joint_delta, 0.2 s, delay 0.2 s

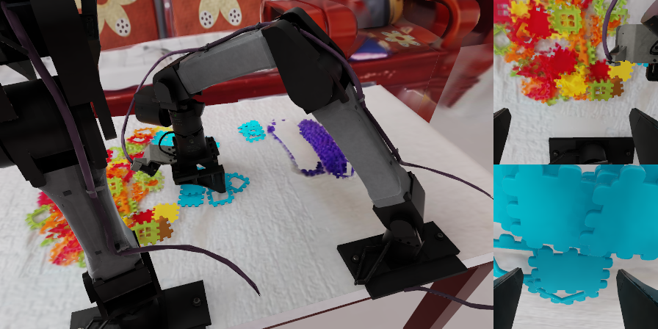R joints 50 131 104 -68 0 -39, 269 54 17, -6 -6 -100, 100 -2 -5, 70. L joints 12 85 110 -88 6 11, 270 274 302, 46 -1 -89, -1 -100 1, 87. Camera -278 136 529, 73 -21 -65, -27 -96 0

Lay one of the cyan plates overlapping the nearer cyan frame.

R501502506498494501496
